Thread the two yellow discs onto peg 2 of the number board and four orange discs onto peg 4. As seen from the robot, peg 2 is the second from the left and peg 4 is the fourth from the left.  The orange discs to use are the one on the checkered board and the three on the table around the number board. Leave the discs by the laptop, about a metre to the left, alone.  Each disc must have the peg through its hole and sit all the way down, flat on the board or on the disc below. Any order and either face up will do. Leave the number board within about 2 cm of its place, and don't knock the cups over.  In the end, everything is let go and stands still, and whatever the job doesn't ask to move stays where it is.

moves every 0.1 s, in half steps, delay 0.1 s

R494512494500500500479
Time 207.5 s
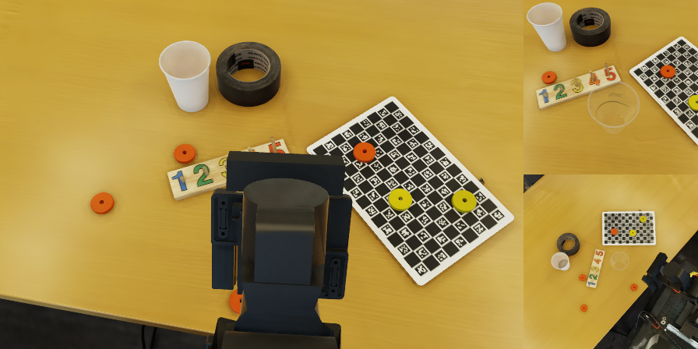C560 R504629302503565576600502494075

R486524489499502502479
R480550475496504502493
R472576466492506502509
R472594466489508502500
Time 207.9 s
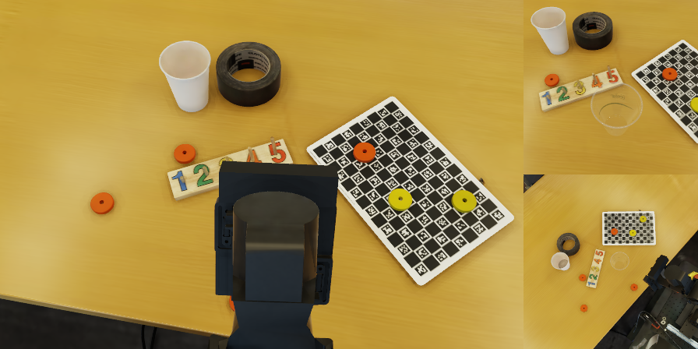C560 R501631301503563578600502494054

R476600468489510502500
R481594471490510501500
R481594474490512501500
R482596476493512500500
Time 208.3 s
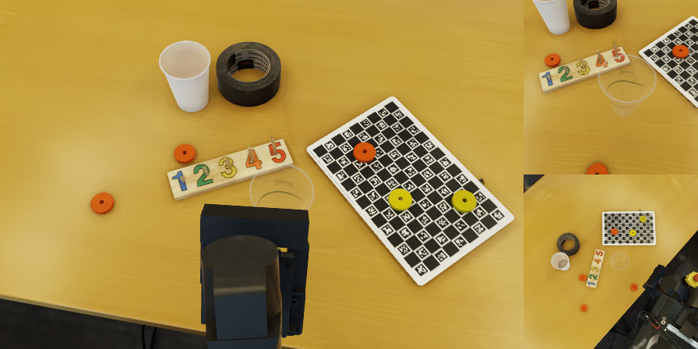C560 R497643297504564576600503492053

R482600476493512500500
R484604478490512501500
R484604480491512499500
R486600481491512499500
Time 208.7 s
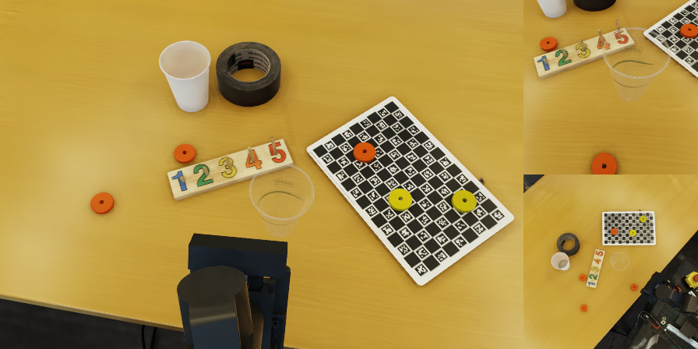C560 R493656296507564576599503489053

R493574481491510499500
R496566483491508499500
R494562487494508498500
R492570483491506499500
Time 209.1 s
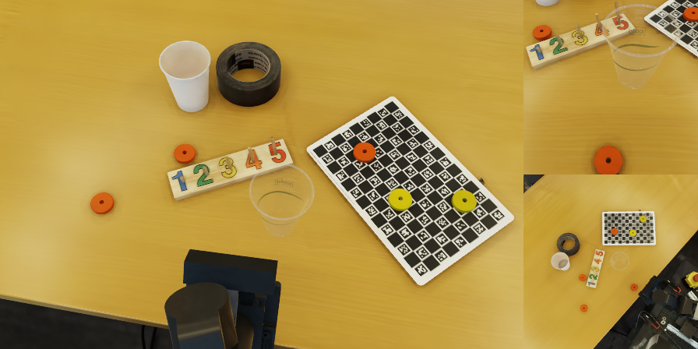C560 R491664295509564576599503486053

R495570482489506498500
R498562485489506498500
R498558485489504498500
R498554485489504498500
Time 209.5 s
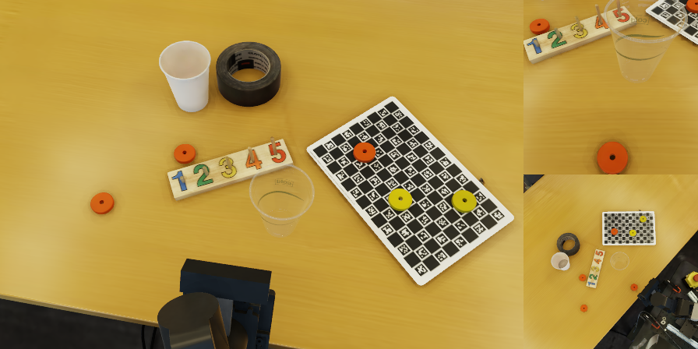C560 R489669295510563577599503484053

R496554483489504498500
R497554482489504498500
R497556482488502497500
R499552483488502497500
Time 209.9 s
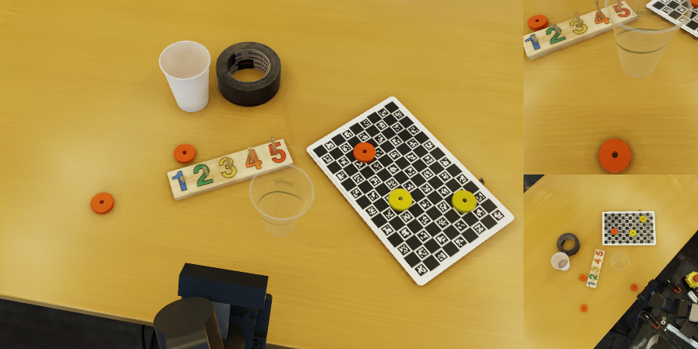C560 R488672295511563577599503483053

R501546484489502498500
R502540482489502498500
R502538482489502498500
R502536482489502498500
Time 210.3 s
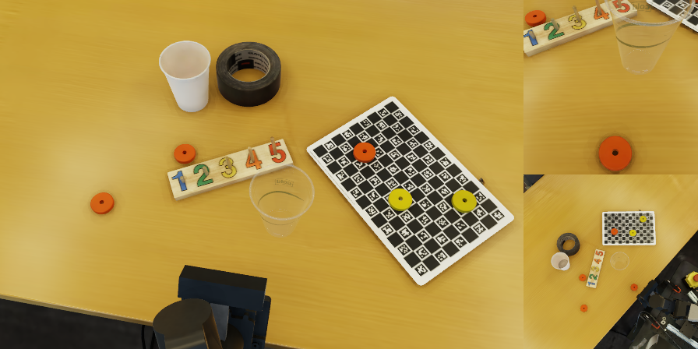C560 R488674295512564576598503483053

R501536484489502498500
R501530487491500499500
R503518492
R500506496
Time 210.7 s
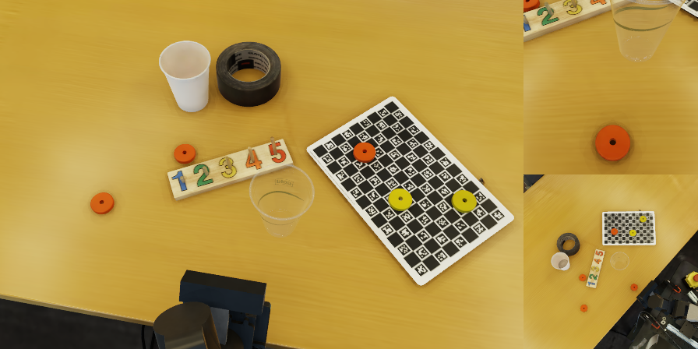C560 R488678293512566574598501482053

hold
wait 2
R502500515502500501500
R505502529504500500500
R508504548506500502500
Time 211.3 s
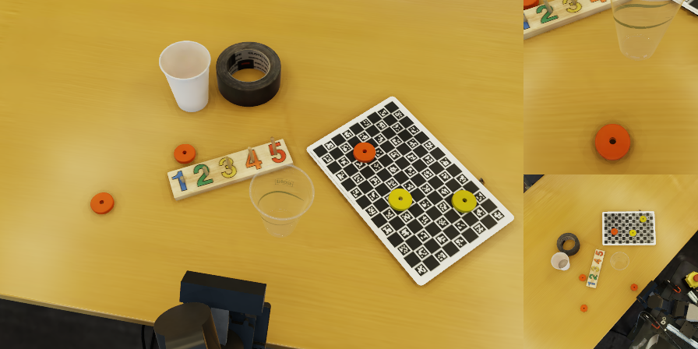C560 R488678294512566574598502482053

R514502559507500500500
R512498544
R508494543506496499500
R506490549509494501500
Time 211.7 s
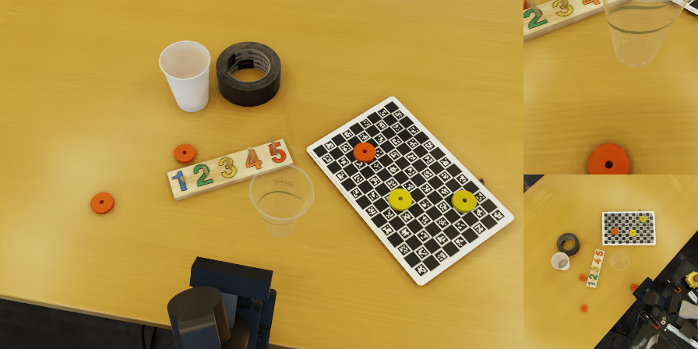C560 R490682299514565574598502480053

R508492548507496500500
R506498535503496499500
R503496528501496498500
R502490527
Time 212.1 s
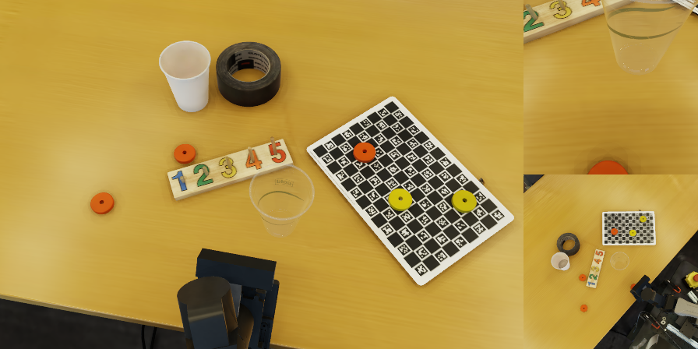C560 R491686303513566574598502481053

R500488522
R500488514503498499500
R500492507
R499498502498498499500
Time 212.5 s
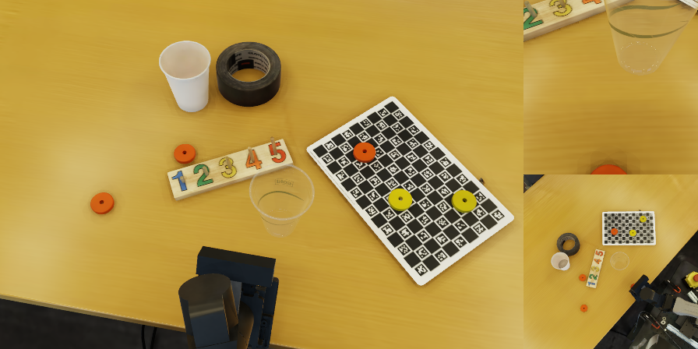C560 R491686304513566574598502481053

R498502499
R498502499497498498500
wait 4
R500500500498498499460
R500500500498498499460
R500500500498498499462
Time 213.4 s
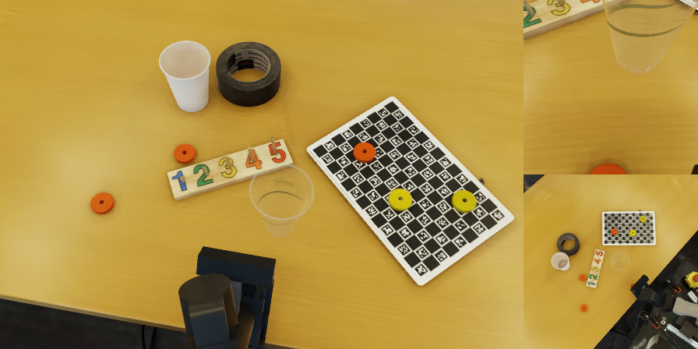C560 R491686304513566574598501481036

R500500500497498501468
R500500500497498501468
R497500501498498499468
hold
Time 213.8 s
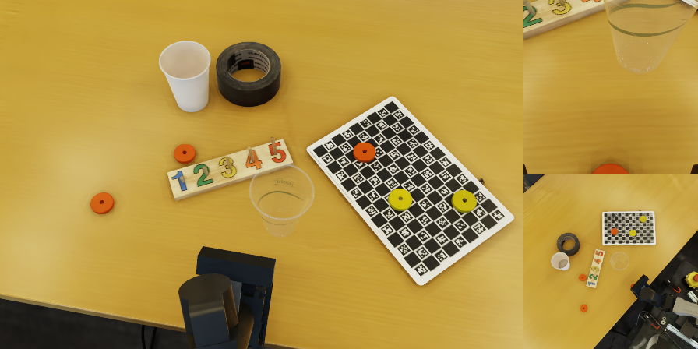C560 R491686304513566574598502481033

hold
hold
hold
R500476504506500502490
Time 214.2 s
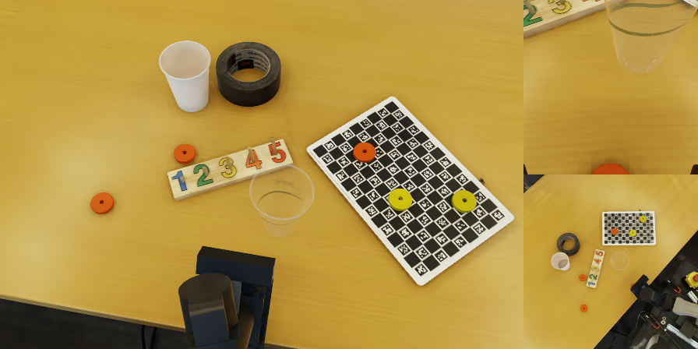C560 R491686304513566574598501481033

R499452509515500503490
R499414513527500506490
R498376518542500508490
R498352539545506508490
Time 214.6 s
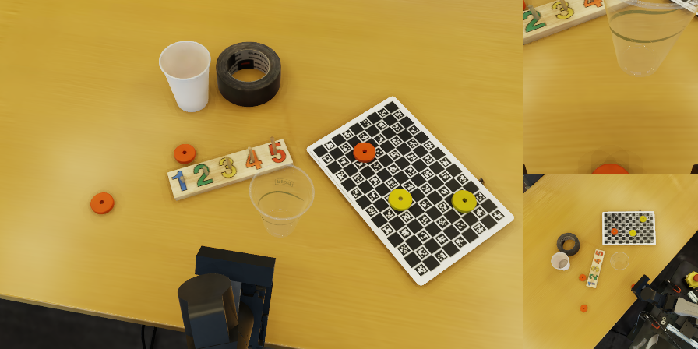C560 R491682304512564576598503482033

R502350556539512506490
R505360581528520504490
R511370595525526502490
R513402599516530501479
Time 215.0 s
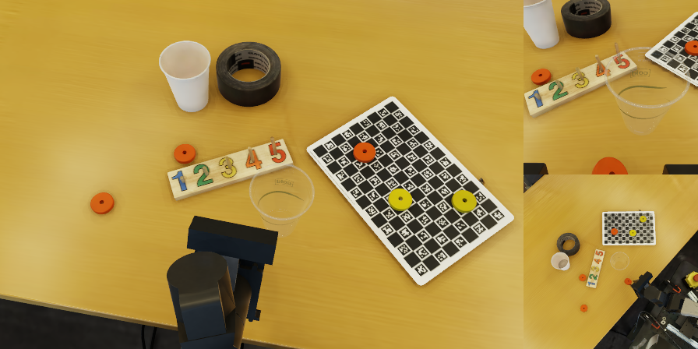C560 R491662313513551585598508480011

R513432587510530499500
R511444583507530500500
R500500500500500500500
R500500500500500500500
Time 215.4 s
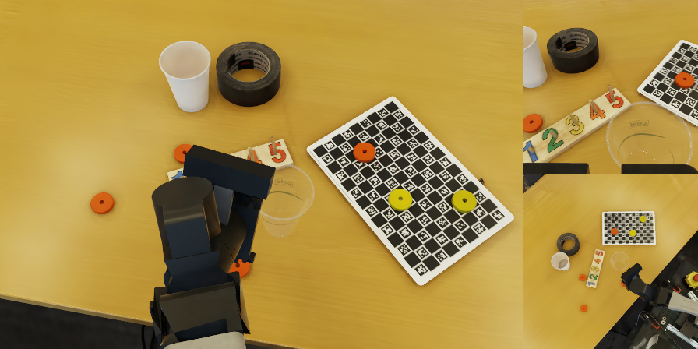C560 R492654327523551583595506470000

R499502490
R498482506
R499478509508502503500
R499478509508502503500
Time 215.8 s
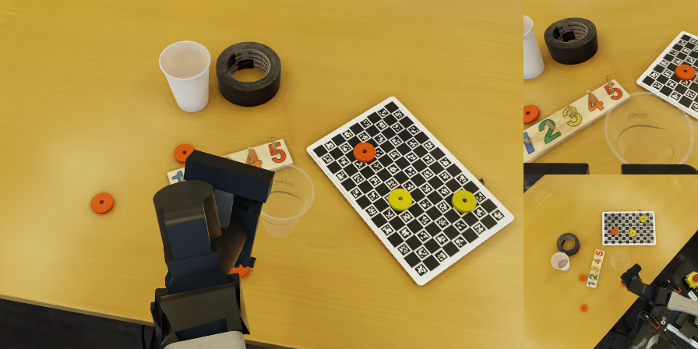C560 R492657325523553581595505470000

R496488502504500500540
R493498496502498501540
R490520482496494502540
R484540469492492502523
R481562452485488502505
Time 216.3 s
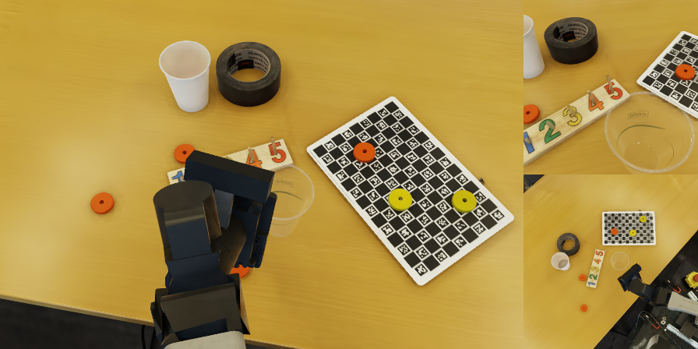C560 R491658325522555581596504471050

R480562447485486502500
R481544452489488502500
R485530457493490503500
R486518463495492504500
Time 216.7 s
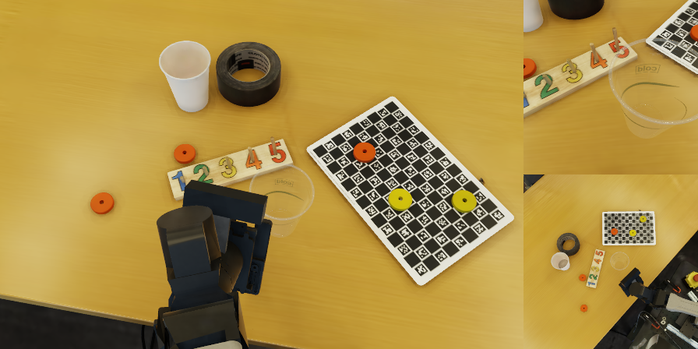C560 R489670318517564575597502476054

R488514466496492502500
R489512469498494503500
R491508473
R493506477501496503500
